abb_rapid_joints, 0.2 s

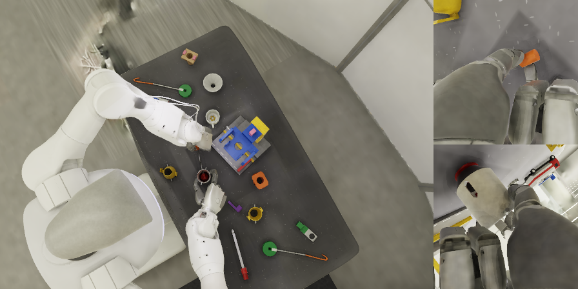R joints 78 -47 -32 109 -75 -39 -17, 365 -5 58, 1 72 -70, -100 2 0, 53, tips -53 -67 198, -51 -131 198, -23 -77 97, -4 -81 91, 15 -88 82. L joints 116 -19 -64 95 -54 2 -9, 402 117 40, -33 9 -94, 90 -26 -34, 11, tips -40 87 193, -40 107 193, -21 75 100, -1 76 94, 18 83 84. Camera 385 -87 1322, 8 14 -99, 87 -50 0
T_ROB_R: MoveAbsJ [77.5,-46.6,-31.6,109.0,-75.0,-39.4,-16.8], vmax, fine, tool0;
T_ROB_R: g_MoveTo 52.9;
T_ROB_R: Set_thumb [-53.1,-66.5,198.5];
T_ROB_R: Set_index [-51.2,-130.5,197.7];
T_ROB_R: Set_middle [-23.1,-77.4,96.7];
T_ROB_R: Set_ring [-3.6,-80.5,90.8];
T_ROB_R: Set_little [15.5,-87.7,82.0];
T_ROB_L: MoveAbsJ [116.0,-19.2,-63.7,95.3,-53.9,2.1,-8.8], vmax, fine, tool0;
T_ROB_L: g_MoveTo 11.1;
T_ROB_L: Set_thumb [-39.7,87.4,193.0];
T_ROB_L: Set_index [-39.6,106.6,192.6];
T_ROB_L: Set_middle [-20.6,75.4,100.5];
T_ROB_L: Set_ring [-1.0,76.1,94.2];
T_ROB_L: Set_little [18.2,82.8,84.5];

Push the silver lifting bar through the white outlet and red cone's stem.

T_ROB_R: g_MoveTo 9.5;
T_ROB_R: Set_thumb [-53.0,-66.4,198.5];
T_ROB_R: Set_index [-51.3,-130.7,197.7];
T_ROB_L: MoveAbsJ [115.8,-18.8,-63.4,95.3,-53.6,2.0,-9.0], vmax, fine, tool0;
T_ROB_L: g_MoveTo 0.0;
